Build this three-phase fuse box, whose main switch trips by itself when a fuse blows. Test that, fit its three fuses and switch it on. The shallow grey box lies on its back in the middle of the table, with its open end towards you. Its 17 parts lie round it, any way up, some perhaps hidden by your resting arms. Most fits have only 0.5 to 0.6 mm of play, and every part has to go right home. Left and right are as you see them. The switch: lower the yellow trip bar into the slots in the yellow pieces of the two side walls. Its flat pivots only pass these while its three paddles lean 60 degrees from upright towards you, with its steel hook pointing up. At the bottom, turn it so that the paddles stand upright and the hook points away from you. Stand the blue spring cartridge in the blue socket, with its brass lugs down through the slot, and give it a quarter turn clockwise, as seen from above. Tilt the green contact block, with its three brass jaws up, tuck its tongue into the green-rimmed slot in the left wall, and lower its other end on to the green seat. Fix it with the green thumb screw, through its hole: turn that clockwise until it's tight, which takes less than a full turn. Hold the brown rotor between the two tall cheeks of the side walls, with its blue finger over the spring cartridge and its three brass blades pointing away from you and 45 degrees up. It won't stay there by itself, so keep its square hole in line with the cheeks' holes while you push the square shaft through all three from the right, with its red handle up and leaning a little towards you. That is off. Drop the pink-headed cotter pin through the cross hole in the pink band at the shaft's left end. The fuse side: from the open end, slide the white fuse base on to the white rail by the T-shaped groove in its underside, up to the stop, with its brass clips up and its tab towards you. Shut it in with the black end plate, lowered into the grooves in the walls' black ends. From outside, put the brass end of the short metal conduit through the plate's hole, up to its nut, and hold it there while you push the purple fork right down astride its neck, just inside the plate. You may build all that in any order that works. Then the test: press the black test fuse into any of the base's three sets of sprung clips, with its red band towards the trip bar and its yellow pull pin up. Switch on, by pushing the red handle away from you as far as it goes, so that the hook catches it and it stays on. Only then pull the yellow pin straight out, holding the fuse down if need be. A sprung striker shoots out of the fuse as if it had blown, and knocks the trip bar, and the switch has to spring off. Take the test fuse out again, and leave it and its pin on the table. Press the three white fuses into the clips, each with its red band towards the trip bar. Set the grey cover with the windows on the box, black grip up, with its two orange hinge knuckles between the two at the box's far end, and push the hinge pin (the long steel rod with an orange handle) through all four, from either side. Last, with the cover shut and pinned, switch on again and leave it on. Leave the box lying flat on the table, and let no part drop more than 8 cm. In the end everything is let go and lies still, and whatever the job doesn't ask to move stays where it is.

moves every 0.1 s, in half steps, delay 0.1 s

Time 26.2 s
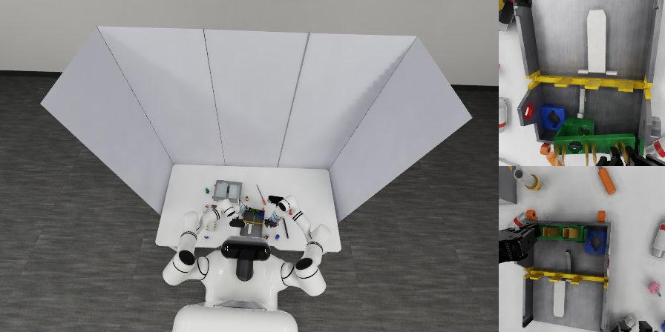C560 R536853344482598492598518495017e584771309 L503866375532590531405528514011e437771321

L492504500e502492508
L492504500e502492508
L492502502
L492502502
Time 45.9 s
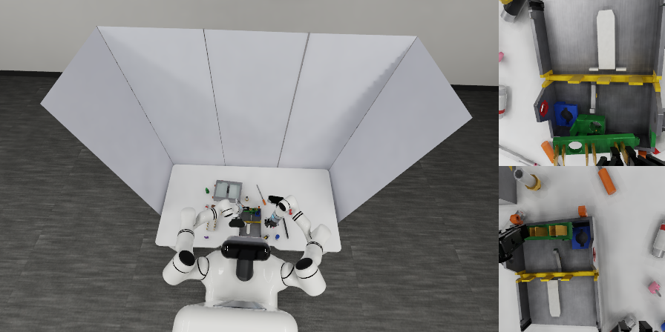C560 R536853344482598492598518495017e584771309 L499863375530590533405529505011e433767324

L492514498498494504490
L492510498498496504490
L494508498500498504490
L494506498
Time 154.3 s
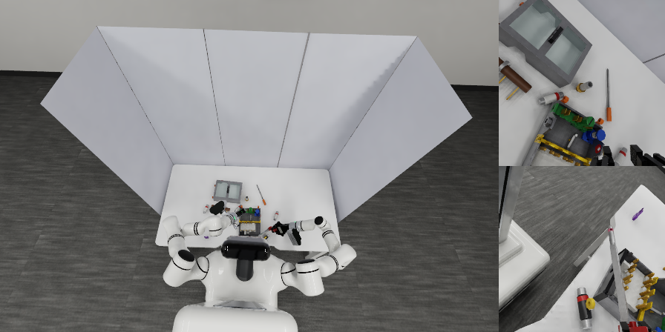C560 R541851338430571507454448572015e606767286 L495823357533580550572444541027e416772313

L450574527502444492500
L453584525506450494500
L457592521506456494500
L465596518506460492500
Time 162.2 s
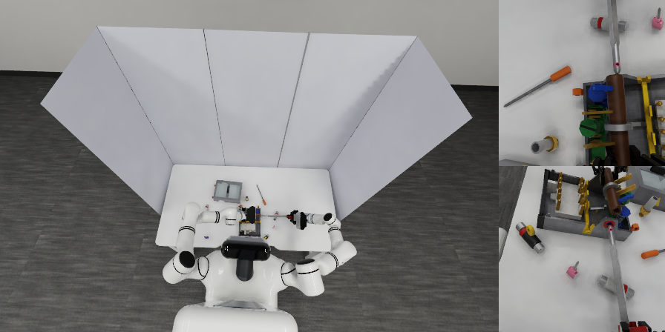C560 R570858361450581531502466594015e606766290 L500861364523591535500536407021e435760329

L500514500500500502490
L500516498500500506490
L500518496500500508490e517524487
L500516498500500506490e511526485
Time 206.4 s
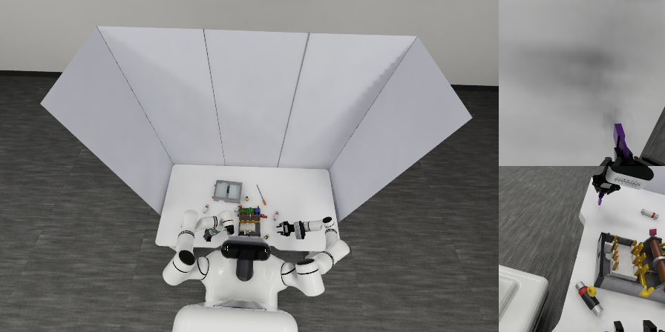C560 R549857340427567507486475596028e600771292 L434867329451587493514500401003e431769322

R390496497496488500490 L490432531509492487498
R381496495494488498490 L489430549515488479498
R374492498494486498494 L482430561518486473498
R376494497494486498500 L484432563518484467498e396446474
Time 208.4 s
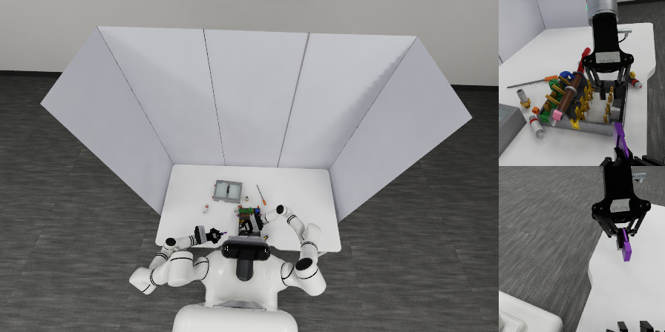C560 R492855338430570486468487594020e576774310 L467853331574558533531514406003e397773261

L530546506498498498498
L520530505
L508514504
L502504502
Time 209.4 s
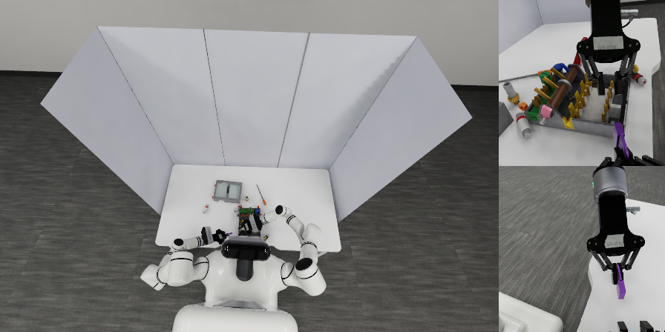C560 R490855337430570486469488594020e575774310 L473862332575558533532512406003e404780264

R437496482502498498500
R447510483
R461522490
R478524495
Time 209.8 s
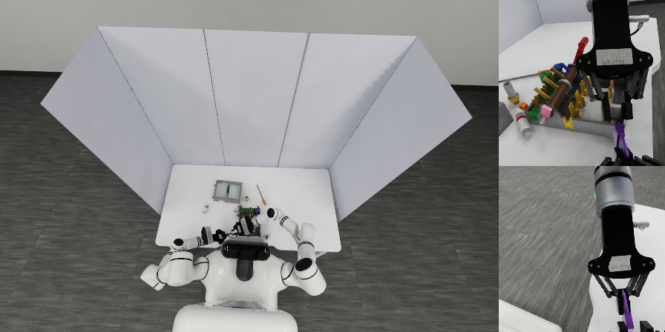C560 R480856334431571486468488594020e570775310 L473862332575558533532512406003e404780264

R480512495
R488504501500500500481
R496500500500500500481
R500498502500500502491
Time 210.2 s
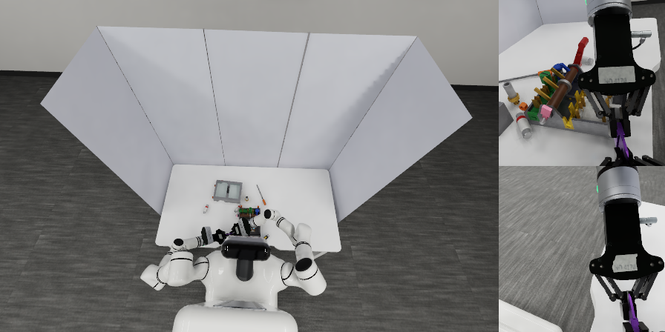C560 R477859333431571485468488594008e566776310 L473862332575558533532512406003e404780264

R500498500498500502494
R500498500498502500494
R500498500500500500494
hold
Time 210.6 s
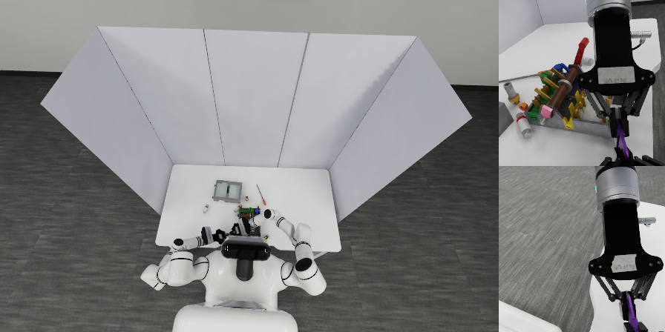C560 R477859333431571485468488594007e566776310 L473862332575558533532512406003e404780264

hold
hold
hold
L500500500500500500514
L500500500500500500508
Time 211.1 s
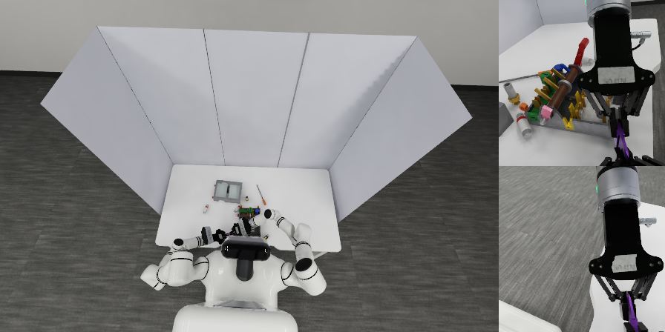C560 R477859333431571485468488594007e566776310 L473862332575558533532512406004e404780264

L500500500500500500505
hold
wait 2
L490490495
L477482489
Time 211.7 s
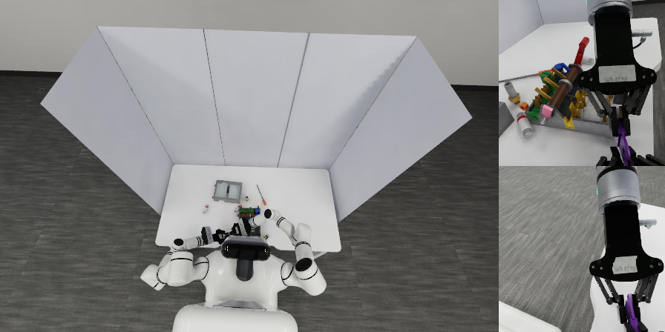C560 R477859333431571485468488594007e566776310 L473861332574558533532513406011e403780263

L459468482
L449458477
L453458481502500502520
L463458486504502504520
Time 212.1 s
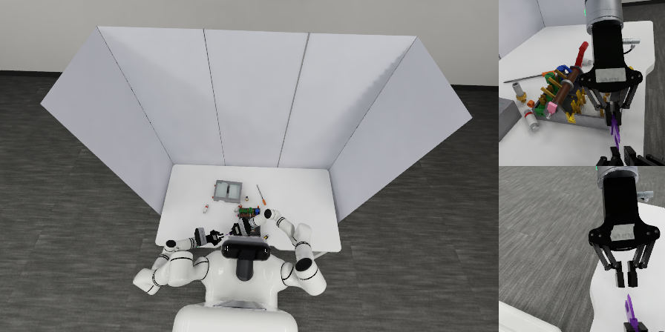C560 R477859333431571485468488594007e566776310 L464855328574558533532513406014e399774259

R506498498492510498494 L486450503513506509513
R512496493484518499494 L503446520521510515500
R525494486474532498494e546496493 L526438538529516520500
R533492484464544496494e561494486 L539434548534520528500
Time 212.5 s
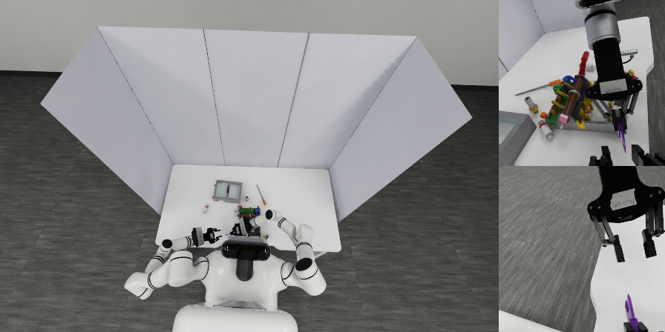C560 R478858332430570486478497598007e569777308 L462844331571560536525526407030e393768257

R543486487456554499494 L547432555538524532500
R547488483448560497494 L548436559540526534500
R549492479444560497494 L548446563544530537500e504520562
R545492483444560499494 L550456565547534541500e528546562
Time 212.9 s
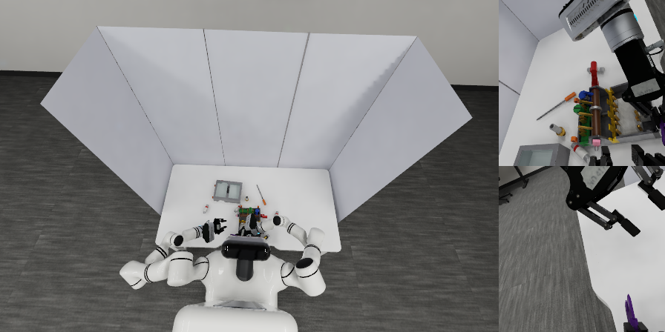C560 R486855328427567491519534592007e582776303 L471831342562566542502552415030e389764267

R543496485442562501494 L548468567543534544500
R539498486440562502494 L548474569543534546500
R537502488438562504494 L546484567541536548500
R535502490438560506494e525510450 L546492565537536548500
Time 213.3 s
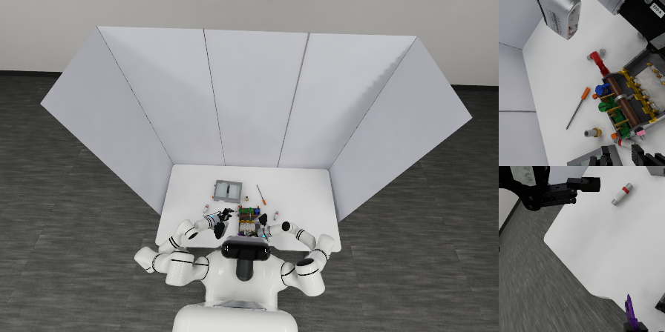C560 R494854325423563497553568551007e592776296 L480826357551571549462570439030e396773283

R533506490436560506494e519512451 L542504568535538550500
R529506488434558506494 L542512566533538552500
R528506492434558508494 L542524564529536552500
R528506496434558510494 L542532562527538550500
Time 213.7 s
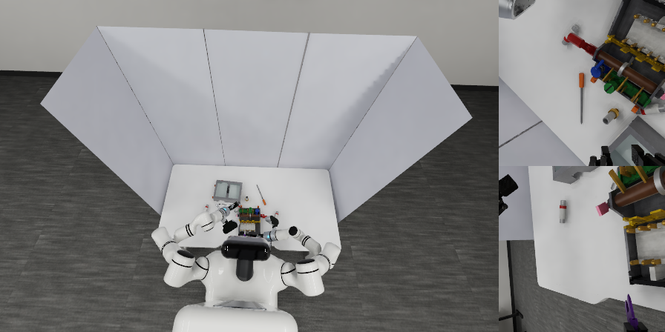C560 R501855324420560502559580486007e596777287 L487828371537575556425559471030e408773305

R526508496431558512494 L540546560523536549500
R522506497431558512494 L538556558521534549500
R518504503431556514494 L537562550517532545500
R516504505431554516494e497508478 L535564548514530541500
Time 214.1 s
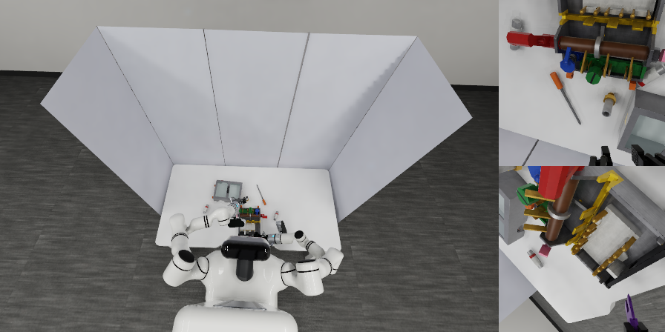C560 R506856323417555508533560427007e598778282 L494839383524576560404529501030e424771318

R511504509431552516494e493510482 L530556538512526535500
R502502506433548518494 L526546531508520528500
R500500508447540515494 L521532521505514518500
R500500506457532513494 L515522511503510512500
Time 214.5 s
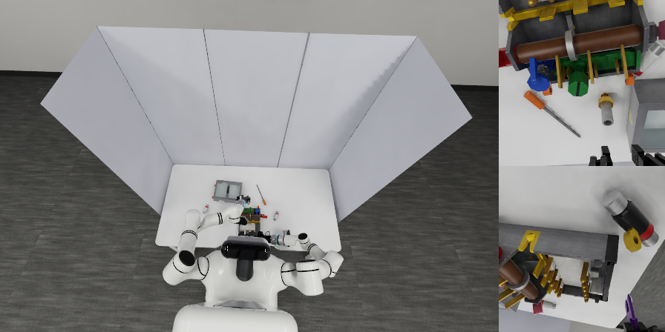C560 R509857326415551514494517402007e597779279 L499850392515576563402505518030e438769323

R500500502469522510494 L508512504500506506500e519488509
R498498502480514507494 L504504500e509488510
R496498500490506505494
R496498496
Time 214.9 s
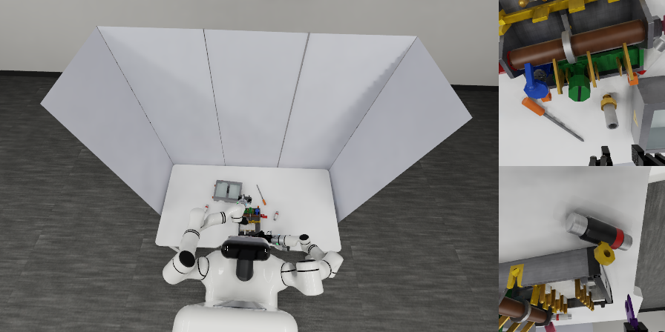C560 R509858327415549517479496402007e597779279 L500852393515577563402501522030e442768324

R496498498
R496498498
R496498498
R494498498
R496498500
hold
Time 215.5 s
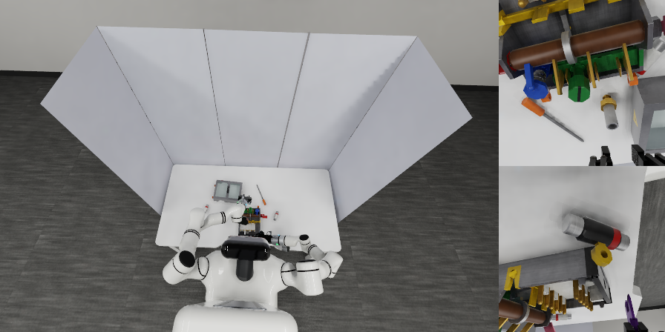C560 R509857326414549516479495402007e596779279 L500852393515577563402501522030e442768324

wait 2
L500516492
L497530484
L497548482500500502500
L497556486
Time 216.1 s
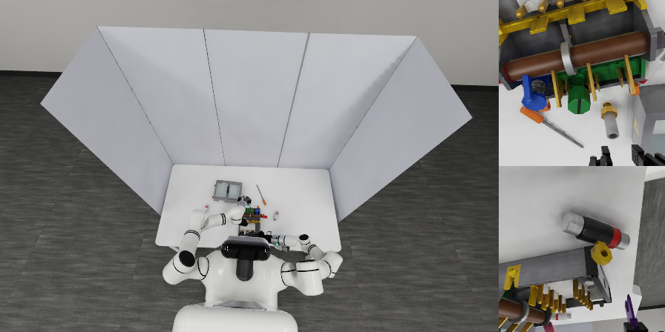C560 R509857326414549516479495402007e596779279 L500856391514576563402500521030e443770323

L504546500
L507534514
L509522517
L509518513e534492500
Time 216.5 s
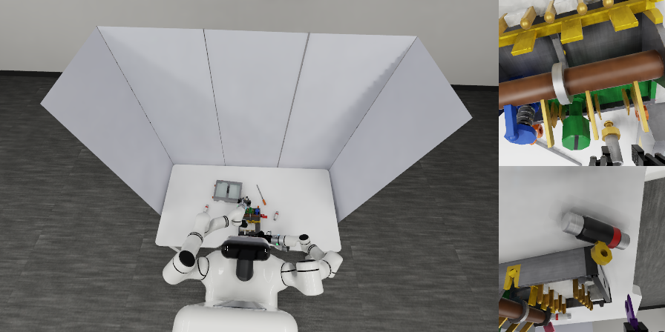C560 R509857326414549516479495402007e596779279 L499865392513576563402499521030e448773320

L509514510e528492502
L507510510
L506510506
L506508504
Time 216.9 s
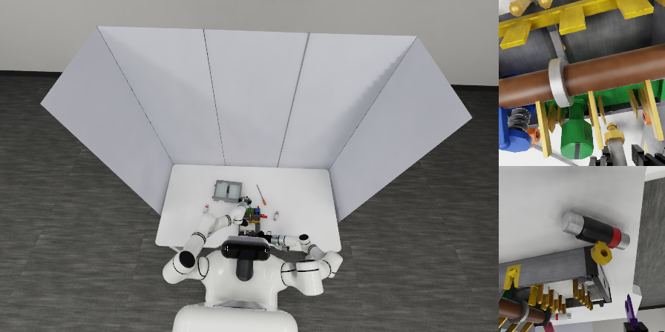C560 R509857326414549516479495402007e596779279 L500868395513576563402500521030e453772319

L506504500500500500477
L504502498500500500477
L502502498500500500487
L502500500500500500491
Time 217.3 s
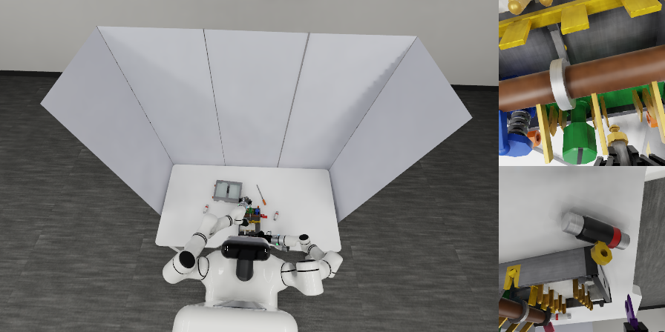C560 R509857326414549516479495402007e596779279 L501868395513576563402499522017e455772319

L502500500500500500491
L502500498500500500491
hold
hold
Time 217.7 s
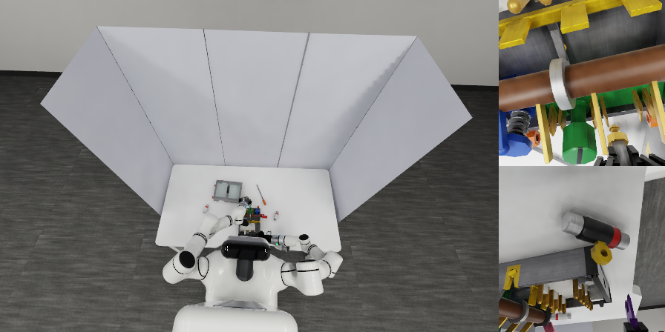C560 R509857326414549516479495402007e596779279 L501868395513576563402499521017e455772319

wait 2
L500484500
L500468500
L496448504
L492436502500502502490
